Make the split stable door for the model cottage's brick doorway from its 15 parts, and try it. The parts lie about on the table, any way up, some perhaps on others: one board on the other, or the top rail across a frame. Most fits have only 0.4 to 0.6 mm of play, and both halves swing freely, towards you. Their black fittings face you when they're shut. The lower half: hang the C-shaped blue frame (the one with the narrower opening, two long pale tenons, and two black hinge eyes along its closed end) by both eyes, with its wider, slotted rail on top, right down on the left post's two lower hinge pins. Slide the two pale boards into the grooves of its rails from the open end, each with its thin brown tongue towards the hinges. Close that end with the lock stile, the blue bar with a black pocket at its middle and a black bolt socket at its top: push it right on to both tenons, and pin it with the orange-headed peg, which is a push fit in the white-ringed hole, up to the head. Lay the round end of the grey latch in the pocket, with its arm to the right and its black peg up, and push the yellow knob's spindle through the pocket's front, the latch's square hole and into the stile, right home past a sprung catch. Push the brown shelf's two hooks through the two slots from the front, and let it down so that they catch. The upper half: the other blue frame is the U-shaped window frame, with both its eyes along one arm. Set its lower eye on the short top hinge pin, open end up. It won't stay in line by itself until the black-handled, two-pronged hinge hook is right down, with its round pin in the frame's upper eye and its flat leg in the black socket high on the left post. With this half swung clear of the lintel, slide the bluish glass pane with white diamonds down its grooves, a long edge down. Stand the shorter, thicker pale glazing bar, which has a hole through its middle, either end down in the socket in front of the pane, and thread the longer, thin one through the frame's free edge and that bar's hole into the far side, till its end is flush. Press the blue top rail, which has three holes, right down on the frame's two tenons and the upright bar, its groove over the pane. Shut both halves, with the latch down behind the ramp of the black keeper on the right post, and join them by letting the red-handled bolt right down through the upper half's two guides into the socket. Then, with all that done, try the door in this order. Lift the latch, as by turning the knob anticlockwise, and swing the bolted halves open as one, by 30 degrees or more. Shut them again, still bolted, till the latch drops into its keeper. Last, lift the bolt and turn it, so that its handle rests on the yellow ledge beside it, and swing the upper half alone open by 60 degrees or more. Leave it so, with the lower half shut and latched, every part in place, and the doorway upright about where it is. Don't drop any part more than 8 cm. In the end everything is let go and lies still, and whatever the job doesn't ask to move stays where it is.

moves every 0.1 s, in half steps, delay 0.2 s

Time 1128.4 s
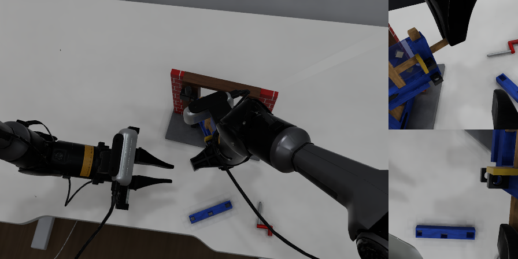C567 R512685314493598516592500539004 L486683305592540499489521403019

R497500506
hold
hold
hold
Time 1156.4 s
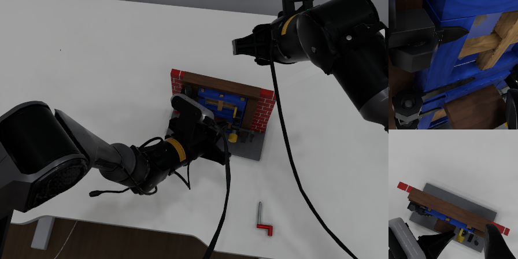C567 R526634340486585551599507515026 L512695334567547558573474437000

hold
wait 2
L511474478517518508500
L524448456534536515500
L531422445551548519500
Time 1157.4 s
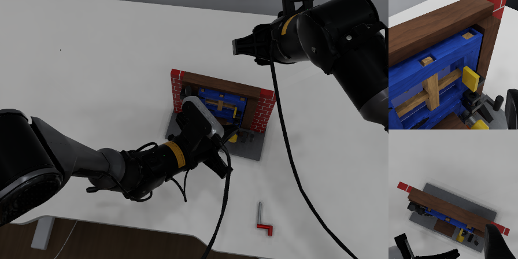C567 R526634340486585551599507515026 L517679326577537552555502416000

L455420627491458463500
R496534484490502501500 L446422633484454456500
R490566469482504500500 L440424632483452452500
R487598449474508502500 L441434613484460456500
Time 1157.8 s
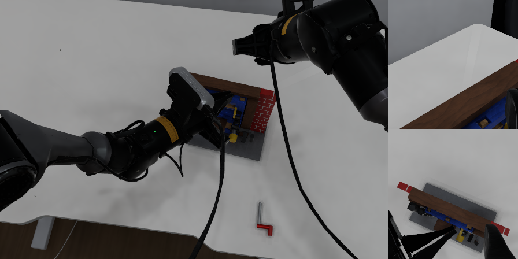C567 R526634340486585550599507515026 L511668341573527563567495426000

R483614436468512502500 L445442597487466461500
R488620425466514503500 L466462559492478475500
R491618419466514503500 L484480532496488486500
R496616412468516500500 L496492515497496494500
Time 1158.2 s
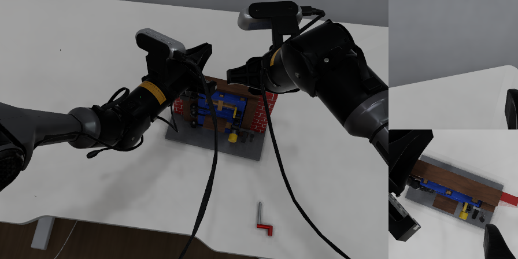C567 R525652331490593536599507509026 L501658359560516578579472445000

R499610407467516498500 L499494510
R507606404467518496500 L499494510
R512604399469518494500 L499494508
R517608403471518494500 L499496506
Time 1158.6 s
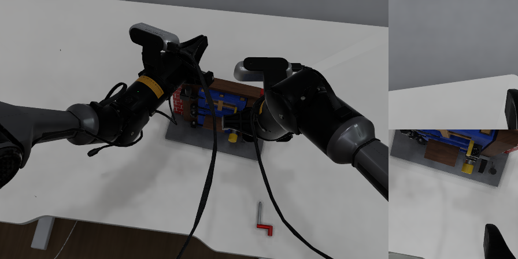C567 R526669317494597522600506501026 L500658360560516579579471446000

R519610406473518494500
R518614423477516495500
R515614435483512494500
R513602452487510496500
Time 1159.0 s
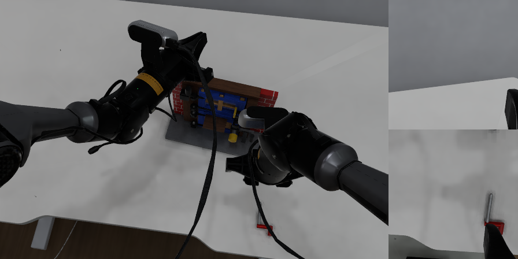C567 R530689300500600505600500490026 L500657361559516579579469447000

R513588460492508497500
R507572475496506499500
R504562485
R501538494
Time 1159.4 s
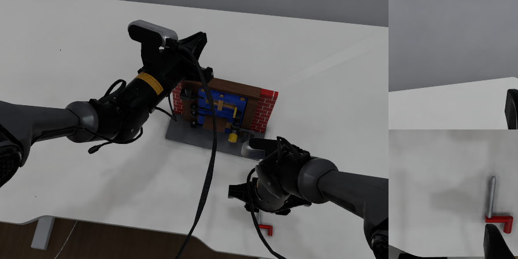C567 R532704294502600500599498486026 L500657361559516579579469447000

R503520495
R503508495
R505506493
R505506493
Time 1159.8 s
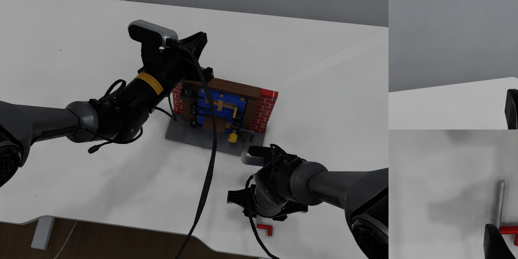C567 R532708294502600501599499485026 L500657361559516579579469447000

R505506493
R505504493
R503502495
R504500497
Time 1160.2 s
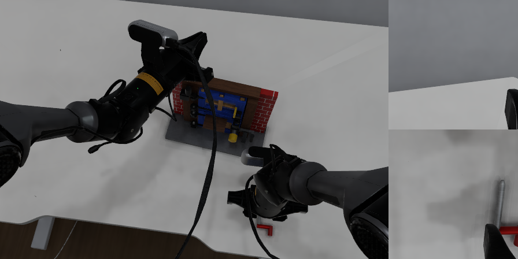C567 R532709293502600501599498485026 L500657361559516579579469447000

R502500498
hold
R500516498498496500500
R498530498500494500500
R498540498500494502500
R496542503
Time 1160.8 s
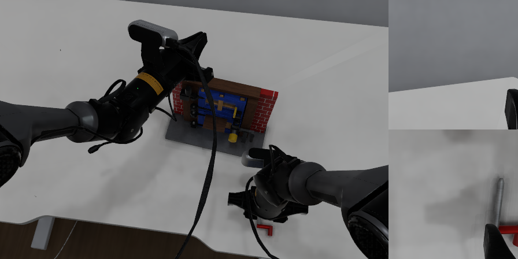C567 R532710293503600499599497486026 L500657361559516579579469447000

R497538505
R497532505
R497520505
R497508505
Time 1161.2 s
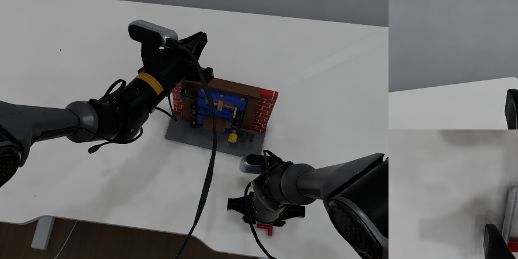C567 R532718292503600499599497488026 L500657361559516579579469447000

R499502504502500502474
R499502504502500502474
R500502502500500500488
hold
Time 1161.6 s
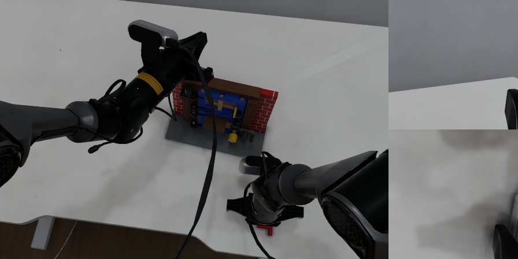C567 R532718292502600499599498488008 L500657361559516579579469447000

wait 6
R500480500 L466508487493494511500
R500458500 L429518471485488524500
R499454494492524501496 L396552462473482540500
R498460488484548504496 L378586462462478550500
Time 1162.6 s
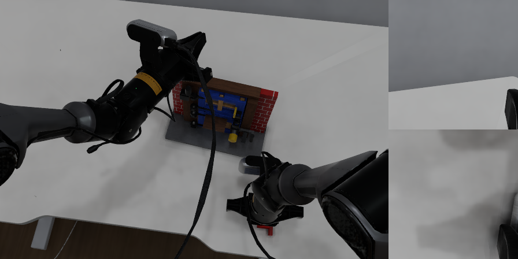C567 R532718292502600500599498488005 L498656359558518579580470448000

R488472484477568507496 L385618459451484551523
R478478485473576510496 L399634453442490550523
R466480487471578512496 L420636430435502543515
R460480485469578512496 L433634410428510536500
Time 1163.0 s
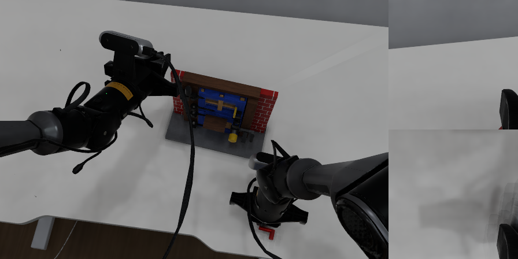C567 R532713290499599489592496461005 L479669354540551576591485462021

R452478488468578515496 L448620384423518525500
R446476491466578517496 L455608367420522519500
R439470500464576519496 L469580351418528507500
R434466507465576521496 L484558341419534497500
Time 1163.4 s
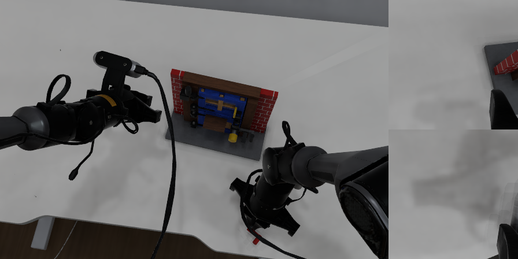C567 R528712288488596477572493431005 L470686342534579552591486462023

R430460518463574525496 L517518348428538478500
R427456524463574527496 L543488359438538460500
R426448536464572531496 L569450389456536442500
R425442545464572533496 L585424413470532429500
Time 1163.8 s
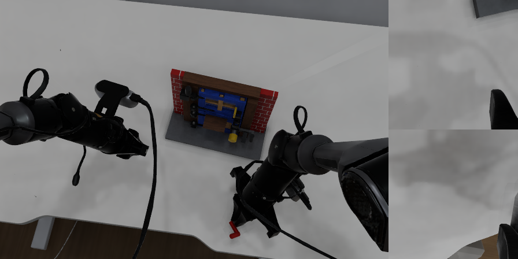C567 R519709289464588468535481408005 L469693318544589505581462455023

R427434559465570537496 L583420444484524431500
R429430568465568539496 L574428464493518438500
R437428571467562539496 L561466473496510460500
R445428570471556536496 L551504477495504478500
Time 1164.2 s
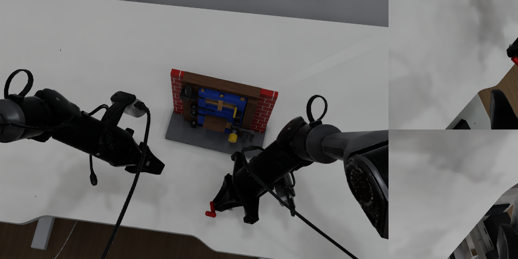C567 R509703297438574473502467406005 L482682309572568488555433450023

R462444548482536527496 L533518479493502491500
R478462527490518517496 L518516481494502497500
R486474512495506511496 L506512487
R489478506497504508496 L502510488
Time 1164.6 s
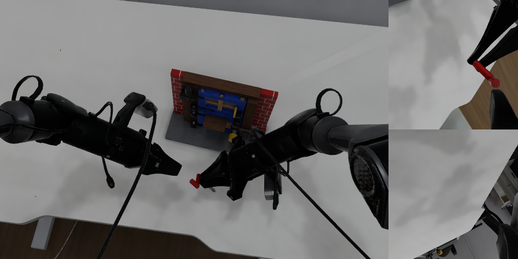C567 R504697304425563481486456411005 L488681308578562487548428449023

R489476506499504508496 L502510488
R489476506499502506496 L502510488
R490480503 L503508490
R494484503 L501504494
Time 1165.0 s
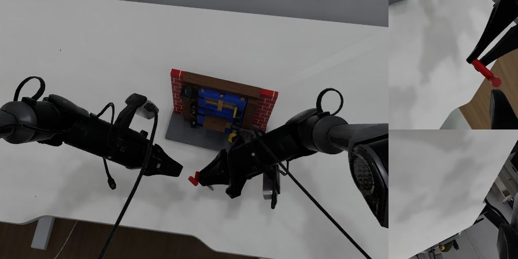C567 R503696305423561481485454412005 L488682307578562486548428450023

R496490503 L501502496
R498494502
hold
hold
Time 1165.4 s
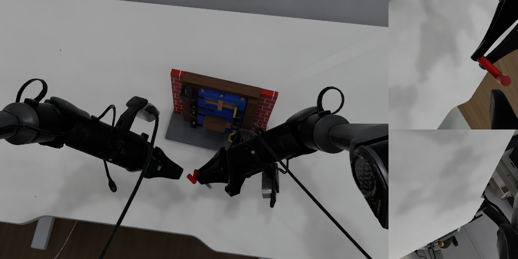C567 R503695305422560481486454413005 L489683306578561485548428450023

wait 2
L512508496500498498500
L521518493
L529524492
L532526498504498499500
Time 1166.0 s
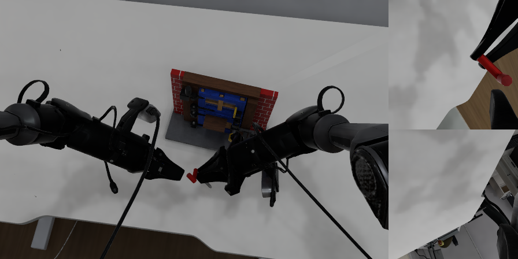C567 R502694306422560481486454412005 L490683305578561485547427451023

L528524500
L525520503
L515512504
L507506507
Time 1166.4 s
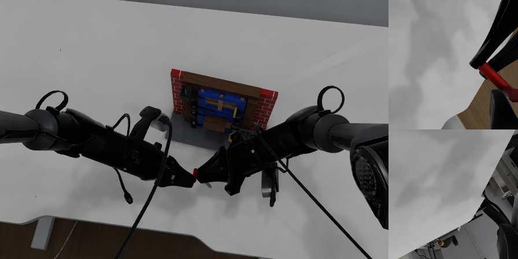C567 R502694306422560481486454412005 L495688303579560485547426451023

L503500510502498502477
L501500510502498502477
L505494505502500498489
R497498496 L505494503502500498493
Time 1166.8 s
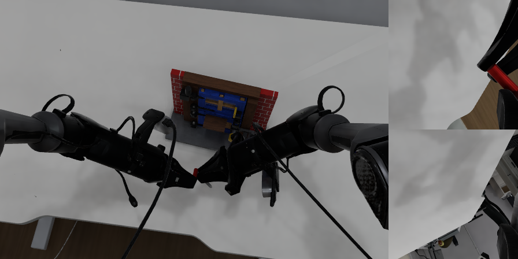C567 R503694306422560482485454413005 L496689304578561486548427451010

R497498496 L503494504502500498493
R498498498 L503494504502502500493
L503496504
L503496504
L502496502
L502496502
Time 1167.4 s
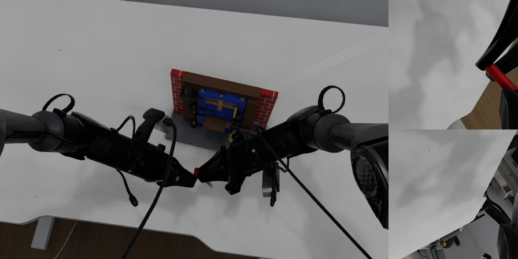C567 R503694306422560482484454413005 L496689304578561486548427451008

hold
R497500496
R497500496
hold
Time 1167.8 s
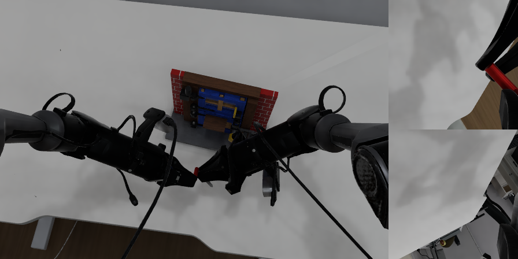C567 R503694306422560482484454413005 L496689304578561486548427451008

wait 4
R498500498500500500514
R498500498500500500512
R500500498498500500508
R507502505 L496504501
R507502507 L494506501
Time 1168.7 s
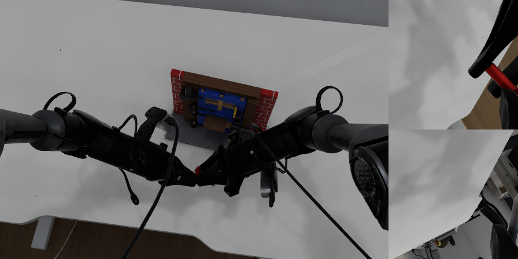C567 R502694305422559481487455412015 L497688304578561486547427450008

R507502505 L494504501
R521492509 L496504501
R536482513 L496504501
R559478518502508498500 L496504499
R578480522501510496500 L498504498
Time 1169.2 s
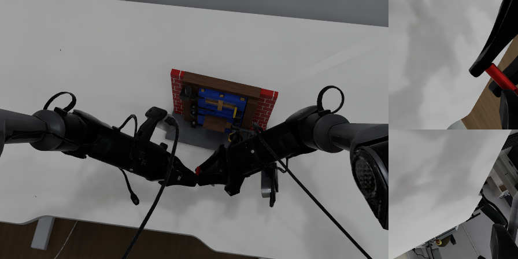C567 R503692306421558481486453413015 L497688304578561486547428450008

R603490518501520496500 L523494489499520508493
R623500513499528494500 L546482480498540514493
R630508522499536494500 L552480485502552532493
R630508534501538496500 L545484490510554545493
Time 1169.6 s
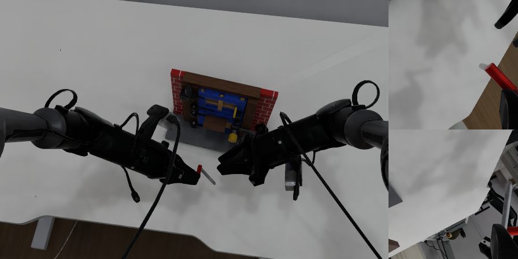C567 R515689309420559488479454414015 L499687305577562483546428447008

R615508557501536496500 L533488520524540557493
R599508573501534496500 L526488545535524562493
R581506574501530496500 L525476577548504558493
R572508569499526496500 L528462597558492551493
